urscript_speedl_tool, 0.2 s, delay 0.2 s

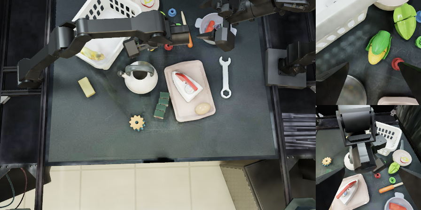R 119 657 373, -76 64 9, 11 -1 99, 86. L -30 876 413, -10 93 36, 93 -4 37, 78. Camera 961, 0 98 20, 100 0 0

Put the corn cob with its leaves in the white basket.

speedl(in_tool([0.000, 0.000, 0.000, 0.00, 0.00, 0.00]), a=5) # right
rq_move(0) # right
speedl(in_tool([0.003, -0.003, -0.006, -0.01, -0.02, 0.04]), a=5) # left
rq_move(23) # left
